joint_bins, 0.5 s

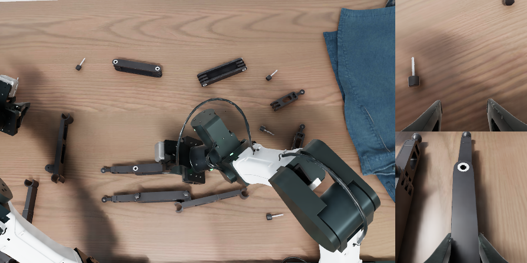R joints 41 114 51 14 -39 -36, 257 108 28, -2 81 -59, 100 3 0, 19. L joints 39 123 76 -14 39 56, 427 476 45, 69 -23 -68, -39 -92 -9, 38. Camera 30 19 907, 34 1 -94, -2 -100 -2

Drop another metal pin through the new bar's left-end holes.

128 128 128 128 128 128 32 131 140 137 149 132 104 106
